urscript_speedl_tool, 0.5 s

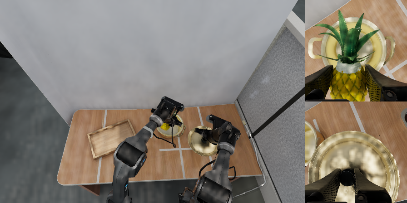R 279 842 361, -10 94 32, 92 21 -32, 22. L 88 853 460, 12 96 23, 87 1 -50, 50. Camera 998, 1 82 57, 100 -1 0

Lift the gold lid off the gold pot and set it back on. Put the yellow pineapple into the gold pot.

speedl(in_tool([0.002, 0.001, -0.001, 0.00, 0.01, 0.00]), a=5) # right
rq_move(228) # right
speedl(in_tool([0.008, 0.003, 0.020, 0.00, -0.02, 0.00]), a=5) # left
rq_move(153) # left
